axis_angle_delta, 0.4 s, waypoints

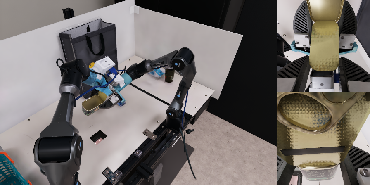R 266 -17 199, 18 93 -32, 94 -7 32, 53. L 233 -64 284, 17 -63 -76, 95 -9 29, 47. Camera -284 332 804, 49 -57 -66, -76 -65 0

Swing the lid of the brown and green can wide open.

right position: 0.2 -0.2 -0.2; rotation: -0.74 0.02 -0.67 0.6; gripper: 1.2
left position: -0.1 2.4 0.8; rotation: -0.67 -0.64 0.38 2.7; gripper: 7.6
